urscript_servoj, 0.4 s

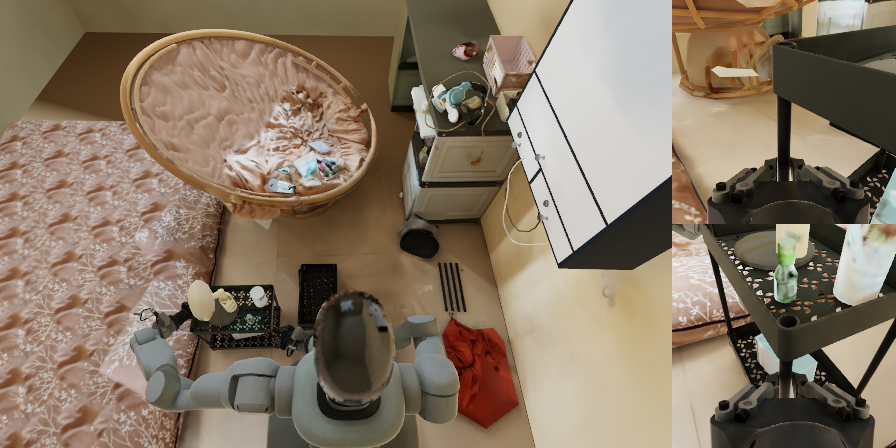R joints -22 79 -68 100 55 -28 33, 254 296 251, 30 74 -60, 92 -39 -2, 13. L joints 61 -35 -27 -32 -43 -28 72, 407 585 216, 74 -51 -44, -58 -82 -2, 13. Camera -101 28 1654, 53 1 -85, 2 -100 0
servoj([-0.3810, 1.3827, -1.1850, 1.7489, 0.9571, -0.4903, 0.5712]) # right
rq_move(220) # right
servoj([1.0584, -0.6121, -0.4638, -0.5519, -0.7573, -0.4950, 1.2557]) # left
rq_move(221) # left

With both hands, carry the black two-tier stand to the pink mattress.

servoj([-0.3672, 1.3994, -1.2385, 1.6924, 0.9488, -0.4178, 0.5650]) # right
rq_move(255) # right
servoj([0.9469, -0.6534, -0.4231, -0.3994, -0.7233, -0.5477, 1.3115]) # left
rq_move(255) # left
